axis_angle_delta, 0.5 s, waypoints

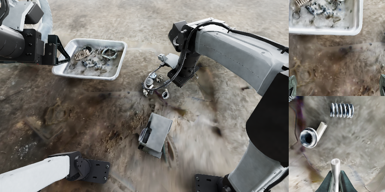R 356 -85 96, 4 2 -100, 75 -66 2, 9. L 273 298 310, 46 0 -89, 1 -100 1, 98. Camera 52 -2 562, 44 10 -89, 11 -99 -5

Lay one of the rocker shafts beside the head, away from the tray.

right position: -8.3 -6.7 -2.7; rotation: -0.16 0.05 0.99 12.5; gripper: 0.0
left position: 0.0 0.0 0.0
